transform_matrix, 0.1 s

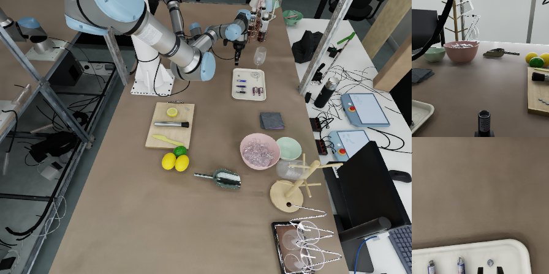R 547 97 115, 0 0 -100, 16 99 0, 18. L 349 22 125, 30 -89 -35, -95 -32 0, 12. Camera 417 -1132 1011, -3 57 -82, 100 6 0
right matrix: -0.987 0.158 0.002 0.547 0.158 0.987 0.002 0.097 -0.001 0.003 -1.000 0.115; gripper: 0.018
left matrix: 0.110 -0.948 0.300 0.349 -0.331 -0.320 -0.888 0.022 0.937 -0.002 -0.349 0.125; gripper: 0.012

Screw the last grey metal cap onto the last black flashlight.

right matrix: -0.902 0.431 0.001 0.572 0.431 0.902 -0.005 0.099 -0.003 -0.004 -1.000 0.095
left matrix: 0.110 -0.948 0.300 0.349 -0.330 -0.319 -0.888 0.022 0.937 -0.002 -0.348 0.125; gripper: 0.000
